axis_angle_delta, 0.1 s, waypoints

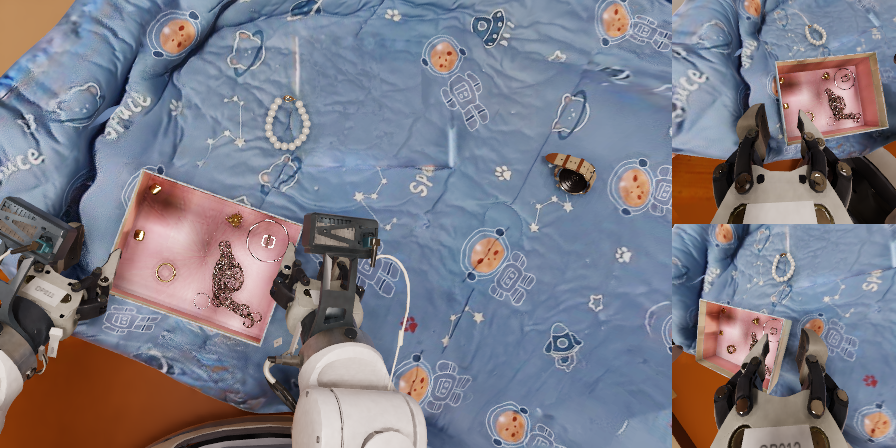R 419 -39 99, 75 12 -65, -7 -96 -26, 38. L 427 189 101, 71 -42 -57, -47 -88 7, 38. Camera 303 9 871, 19 -10 -98, -2 -99 10

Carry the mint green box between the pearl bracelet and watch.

right position: -0.2 1.4 -0.4; rotation: 0.87 0.23 -0.44 1.1; gripper: 3.8
left position: 0.0 -0.2 -0.8; rotation: -0.17 0.72 -0.67 0.4; gripper: 3.8
